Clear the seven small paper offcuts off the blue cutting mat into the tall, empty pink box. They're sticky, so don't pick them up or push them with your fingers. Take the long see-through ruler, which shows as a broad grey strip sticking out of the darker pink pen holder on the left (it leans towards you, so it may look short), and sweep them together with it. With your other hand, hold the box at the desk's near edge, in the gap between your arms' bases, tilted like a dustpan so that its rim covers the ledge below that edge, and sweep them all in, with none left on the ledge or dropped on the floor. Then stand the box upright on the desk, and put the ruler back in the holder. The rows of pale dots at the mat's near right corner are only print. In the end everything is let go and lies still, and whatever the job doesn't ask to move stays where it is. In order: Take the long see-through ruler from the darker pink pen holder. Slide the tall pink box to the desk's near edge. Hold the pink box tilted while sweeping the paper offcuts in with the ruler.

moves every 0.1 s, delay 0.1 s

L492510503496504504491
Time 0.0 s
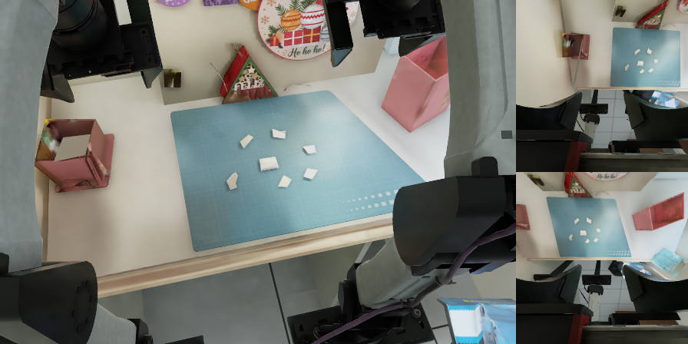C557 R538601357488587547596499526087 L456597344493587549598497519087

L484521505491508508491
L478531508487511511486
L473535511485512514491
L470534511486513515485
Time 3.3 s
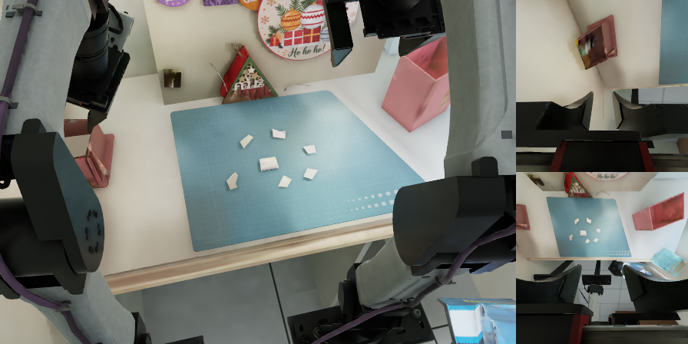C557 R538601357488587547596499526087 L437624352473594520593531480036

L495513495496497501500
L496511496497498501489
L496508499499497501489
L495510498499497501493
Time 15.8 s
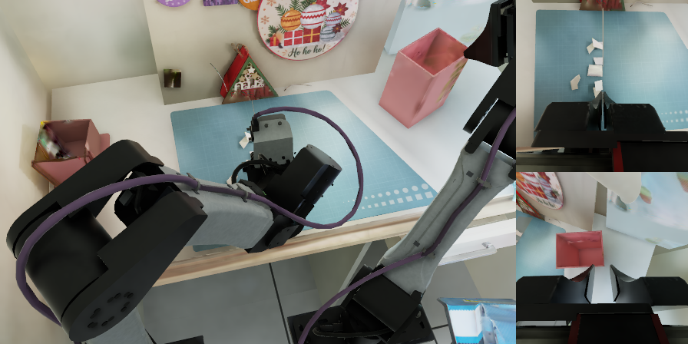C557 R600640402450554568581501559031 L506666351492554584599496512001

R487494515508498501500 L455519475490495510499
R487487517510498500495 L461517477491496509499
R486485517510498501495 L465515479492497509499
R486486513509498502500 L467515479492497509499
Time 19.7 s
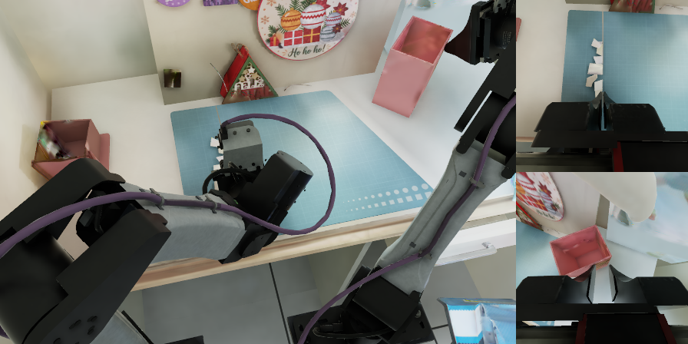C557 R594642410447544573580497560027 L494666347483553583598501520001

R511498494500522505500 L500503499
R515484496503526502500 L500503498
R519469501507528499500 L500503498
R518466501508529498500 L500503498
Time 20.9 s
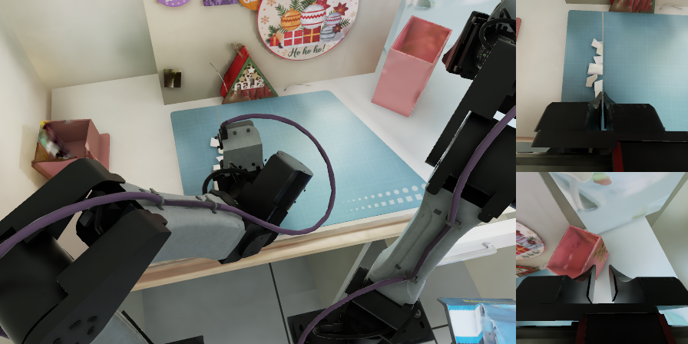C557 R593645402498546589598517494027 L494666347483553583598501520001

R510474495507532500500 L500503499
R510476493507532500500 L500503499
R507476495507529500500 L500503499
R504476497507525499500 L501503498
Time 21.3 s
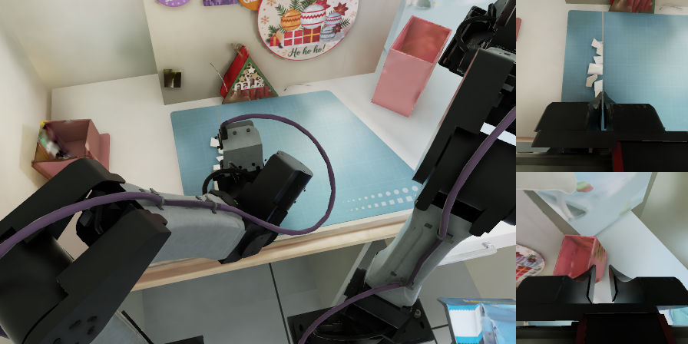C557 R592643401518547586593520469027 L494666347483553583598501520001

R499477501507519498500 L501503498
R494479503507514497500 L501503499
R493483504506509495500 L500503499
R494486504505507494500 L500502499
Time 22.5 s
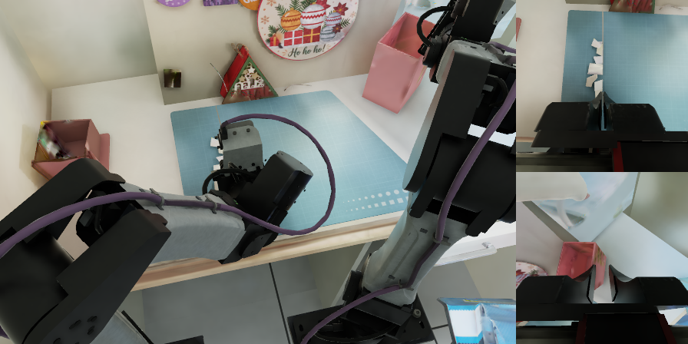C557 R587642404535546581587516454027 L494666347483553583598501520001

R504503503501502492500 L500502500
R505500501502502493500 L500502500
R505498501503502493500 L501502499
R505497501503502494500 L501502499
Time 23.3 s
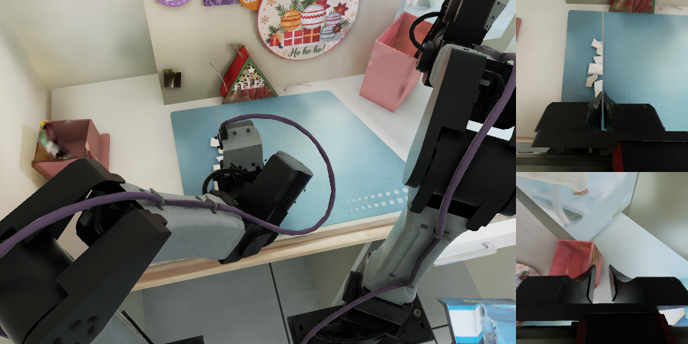C557 R587644405538545581588510453026 L494666347483553583598501520001

R503495501502501498500
R502496501
hold
hold
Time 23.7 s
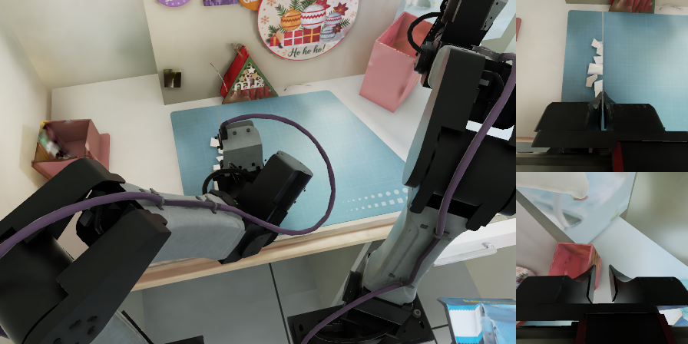C557 R588643405540543581587509452026 L494666347483553583598501520001

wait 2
R501495494500492498500
R503490489500484497500
R502485485501477496500
R503475483503473495500
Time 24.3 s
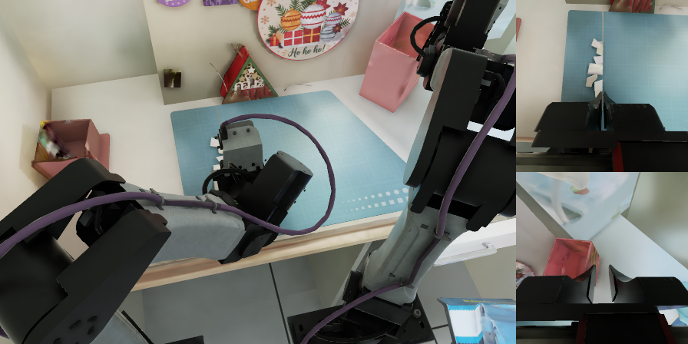C557 R589645404536544582590506458026 L494666347483553583598501520001

R497469484504469494500
R491471484502466495500
R486478484500465495500
R484478485500465496500
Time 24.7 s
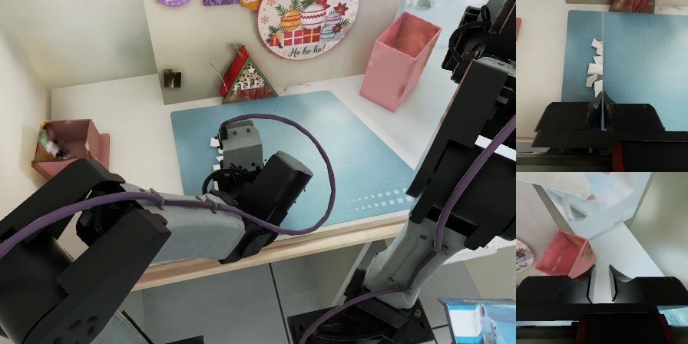C557 R594639399518541589598501479026 L494666347483553583598501520001

R479476489502465495500
R475476491503465495500
R471480492503465496500
R469485492502466496500
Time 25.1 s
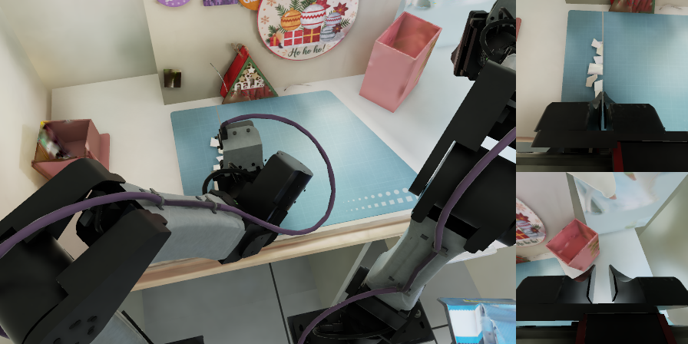C557 R592636396495540591600495508026 L494666347483553583598501520001

R470489492501466497500
R470495491499467498500
R471499490498467499500
R471502487497468500500
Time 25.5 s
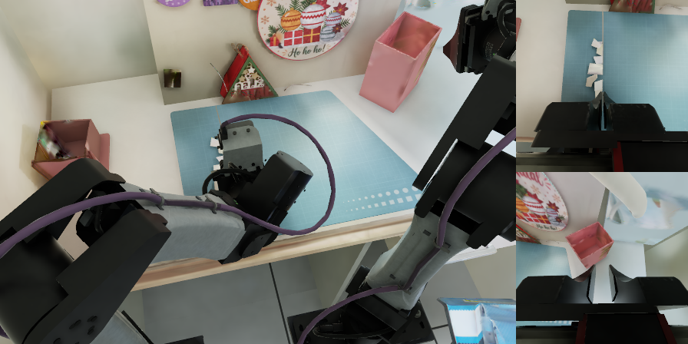C557 R587632397472540587592486536026 L494666347483553583598501520001

R470501486497468501500
R469500484497469501500
R469501485497472503500
R467502486497475504500
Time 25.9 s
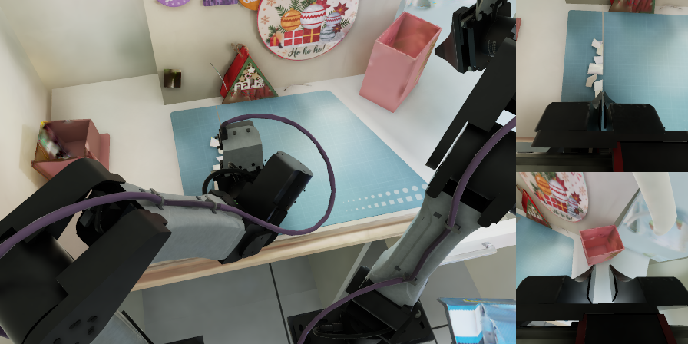C557 R583632397453545576577479560026 L494666347483553583598501520001

R468504490497482506500
R469504493497487508500
R472502496497491509500
R477501498498494509500
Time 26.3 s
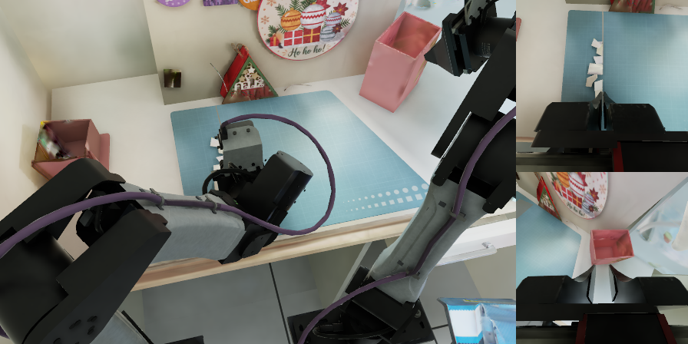C557 R578634397444547568567477571026 L494666347483553583598501520001

R480501499497496510500
R481502499497497510500
R482504500497497510500
R483504500497498510500
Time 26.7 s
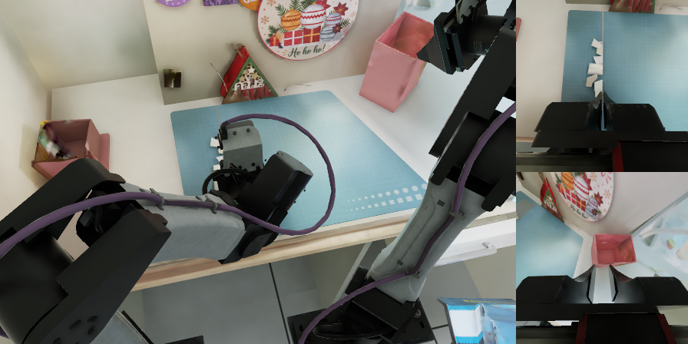C557 R575634399442547567564476573026 L494666347483553583598501520001

R485504498496498510500
R486504497496498510500
R488503495496499510500
R488503495496499510500
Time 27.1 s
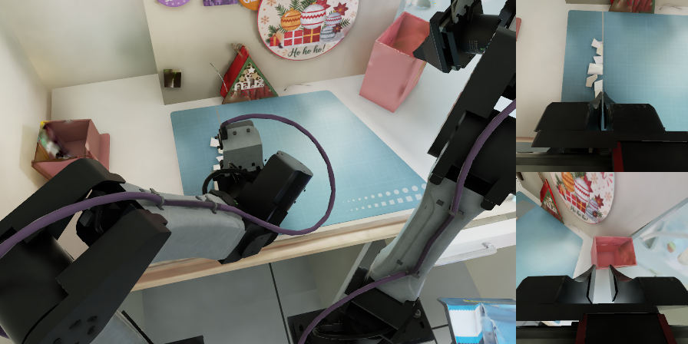C557 R574634400442547567564475573026 L494666347483553583598501520001

R488503495496499510500
R488502494496498510500
R489502495496498509500
R490502495496499507500
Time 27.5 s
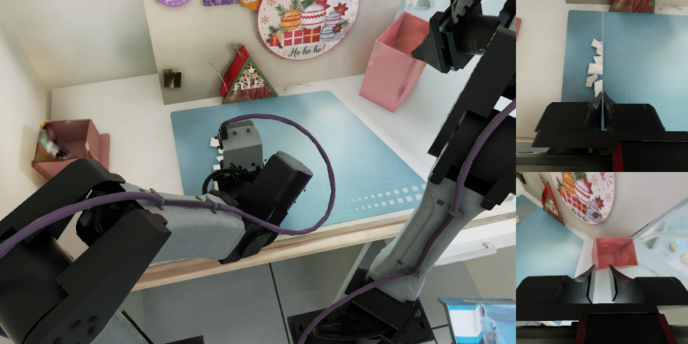C557 R574634400440545566564477573026 L494666347483553583598501520001

R493501495497499505500
R495499496498499503500
R498500497
hold
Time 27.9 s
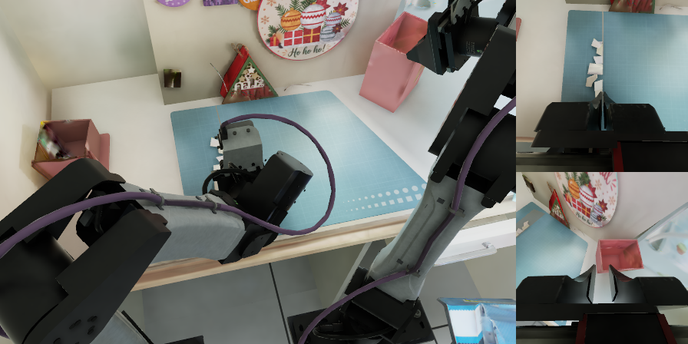C557 R571635399437543565565483574026 L494666347483553583598501520001

hold
R502499501
R502499502
R502499502
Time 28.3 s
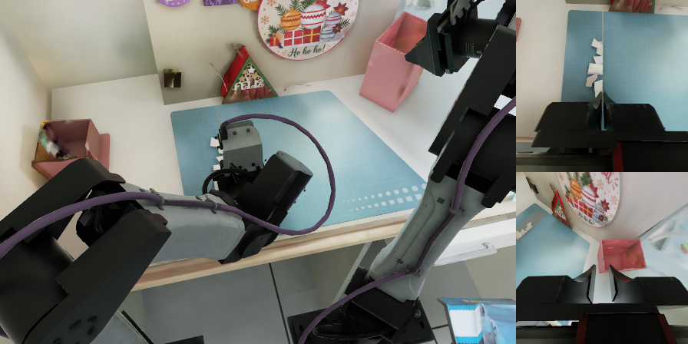C557 R571635398437543564565485575026 L494666347483553583598501520001

R502499502
R502498502
R502498502
R502498502
R502498502
R502498501
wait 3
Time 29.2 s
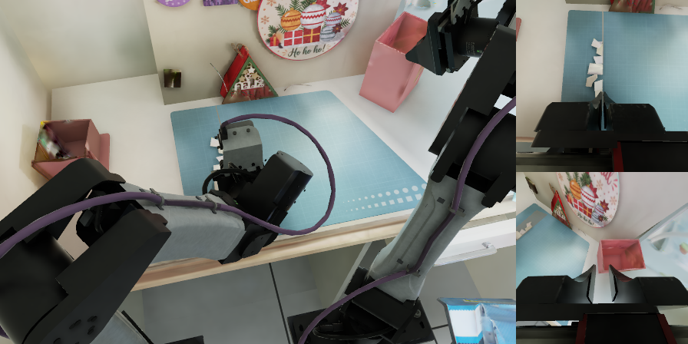C557 R571635399437543564565484575026 L494666347483553583598501520001

hold
R497503503
R493505506
R489508508500500499500
R486511510
R487515509
R489515509498502499500
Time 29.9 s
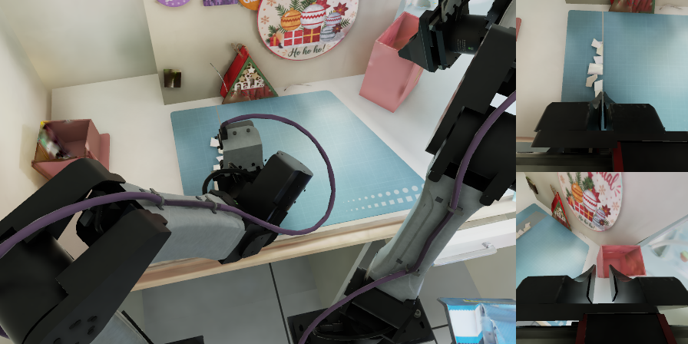C557 R567636401435543563562482576026 L494666347483553583598501520001

R492514509
R494514509498502499500
R495515507498503500500
R498514505498503500500
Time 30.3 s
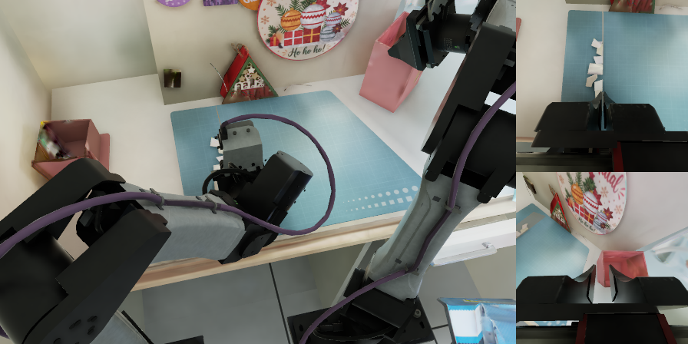C557 R564637404435543563562481576026 L494666347483553583598501520001

R498514504497503500500
R497514505498503500500
R495515505497502500500
R495516505497502500500
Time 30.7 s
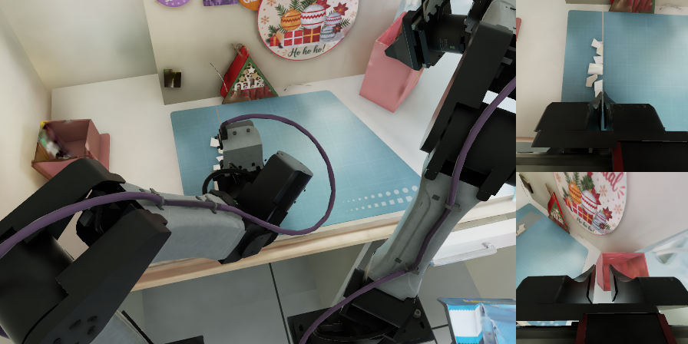C557 R563639405436543563562481576026 L494666347483553583598501520001

R497514503497502500500
R499511502498503500500
R500510501498503500500
R500510500498503500500
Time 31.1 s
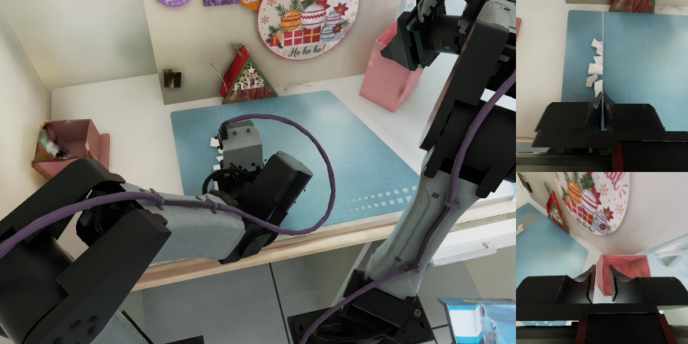C557 R562640406436544563562481576026 L494666347483553583598501520001

R500509500498502500500
R499509499498502500500
R499507499
R500504500
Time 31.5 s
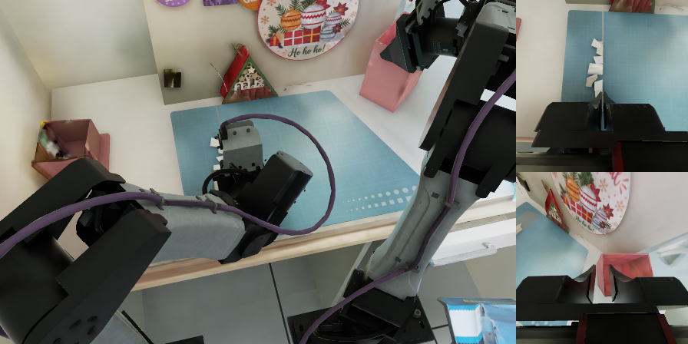C557 R562642406436544563563482576026 L494666347483553583598501520001

hold
hold
hold
hold
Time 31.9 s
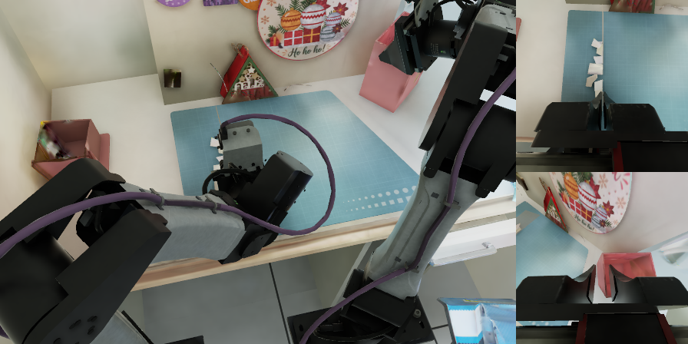C557 R562643406437545563563483575026 L494666347483553583598501520001

hold
R500499500500500500473
R500499500500500500473
R500499500500500500488
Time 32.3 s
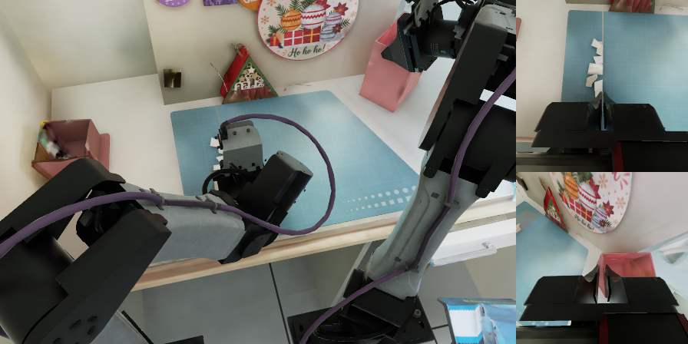C557 R562643406437545564564483575007 L494666347483553583598501520001

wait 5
R500498499
R500498498
R504496494
R507494489
R510492484
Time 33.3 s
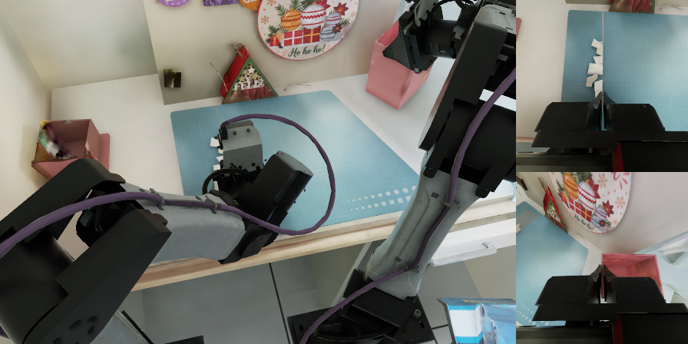C557 R562643406437545563563482575003 L494666347483553583598501520001

R514490479500501501498
R518488473499503501498
R519487468499505501498
R515487464499507502498
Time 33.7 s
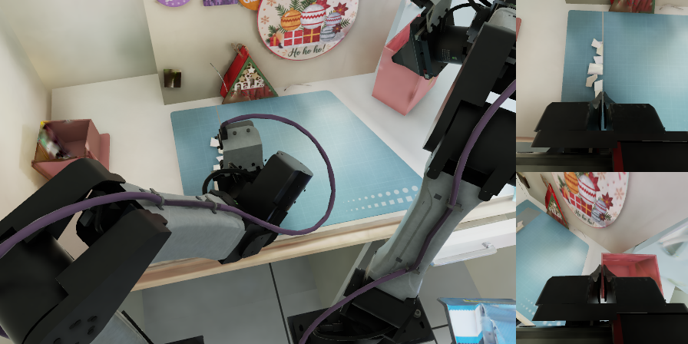C557 R567643402437545564565485574003 L494666347483553583598501520001

R511487462499509502498
R505488462499511503498
R502488465499513504498
R502488476500511503498
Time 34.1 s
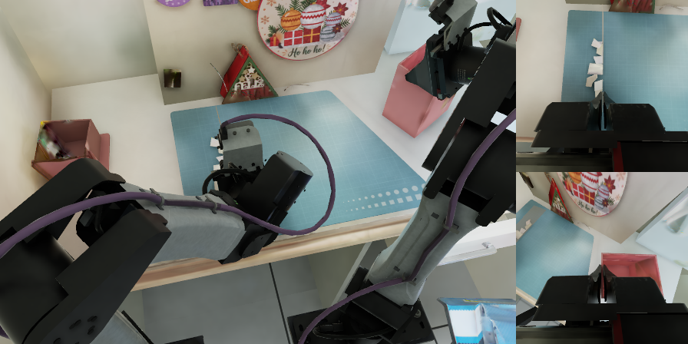C557 R570643389442545568572491568003 L494666347483553583598501520001

R504488482501511501498
R506489487502511500498
R506490486502511500498
R507489490502510499498
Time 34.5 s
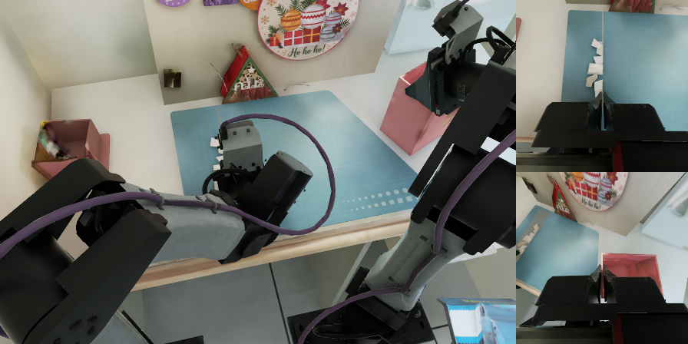C557 R569643382446545571579496562003 L494666347483553583598501520001

R507492493502508499498
R507494495503507499498
R506496495503506499498
R506498495502505499498
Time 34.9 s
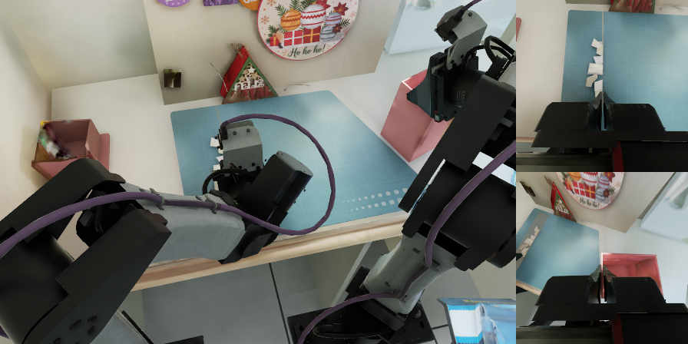C557 R569643379450545574582497557003 L494666347483553583598501520001

R506501496501504500498
R506501497500504500498
R505501497500503500498
R504501497500503500498
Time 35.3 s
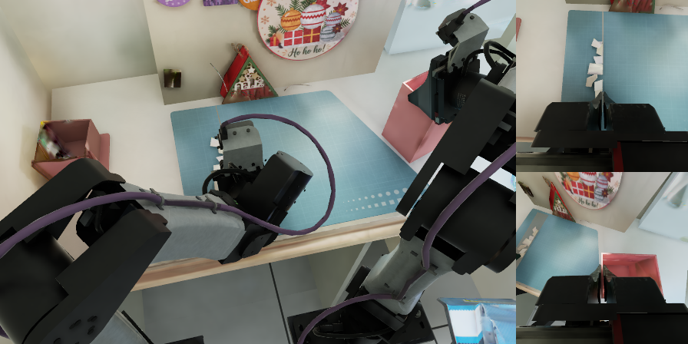C557 R569643379451544575583496556003 L494666347483553583598501520001

R504501497500503500498
R504501497500503500498
R504501496500503500498
R503500496
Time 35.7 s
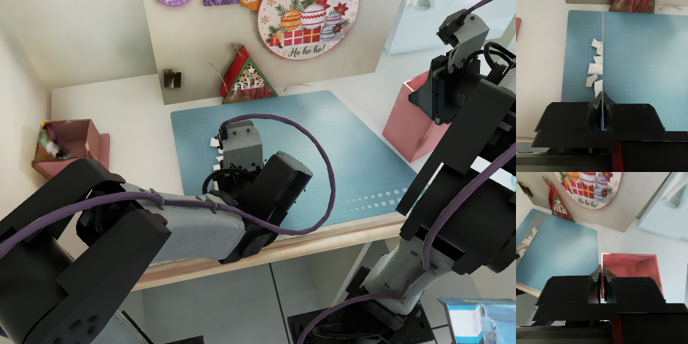C557 R570643379451544575583496556003 L494666347483553583598501520001

R503500497
R502500498
hold
hold
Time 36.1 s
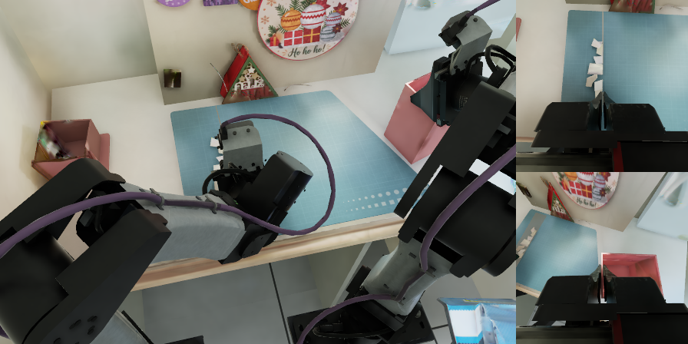C557 R570643378452544576584496554003 L494666347483553583598501520001

hold
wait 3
R499500499499500500514
R499500499499500500509
R499500500500500500506
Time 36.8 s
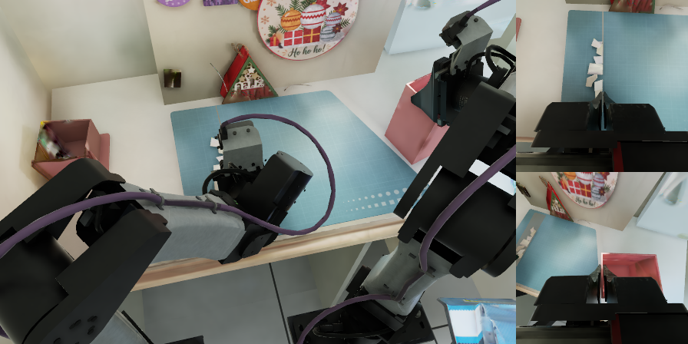C557 R571643378453545576584496554008 L494666347483553583598501520001

hold
R498498501
R499498501
R499498501
R499498501501499500511
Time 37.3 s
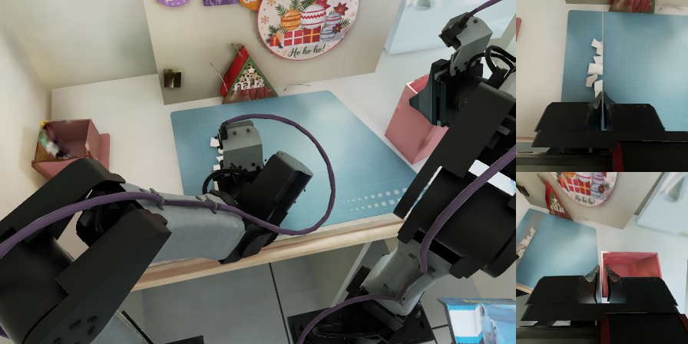C557 R571644377454545576585497553011 L494666347483553583598501520001

R499498501501499500511
R499490500501499500514
R499482500501499500508
R501471500501499500509
